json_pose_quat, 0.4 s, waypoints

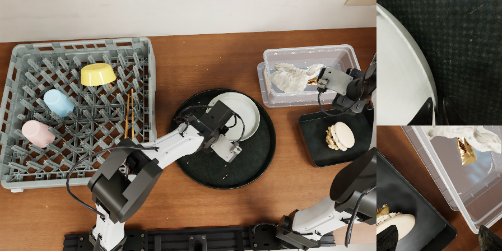R 377 -438 174, 36 -11 -93, 81 -45 37, 67. L 319 -77 28, 28 -29 -91, -64 65 -40, 10. Camera 24 18 881, 37 0 -93, -5 -100 -1
{"right": {"position": [0.377, -0.438, 0.174], "rotation": [0.143, 0.841, 0.507, 0.128], "gripper": 0.067}, "left": {"position": [0.319, -0.077, 0.028], "rotation": [0.078, -0.369, 0.906, -0.192], "gripper": 0.010}}

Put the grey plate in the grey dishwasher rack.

{"right": {"position": [0.373, -0.435, 0.188], "rotation": [0.152, 0.852, 0.481, 0.140], "gripper": 0.068}, "left": {"position": [0.320, -0.078, 0.028], "rotation": [0.078, -0.369, 0.906, -0.194], "gripper": 0.000}}
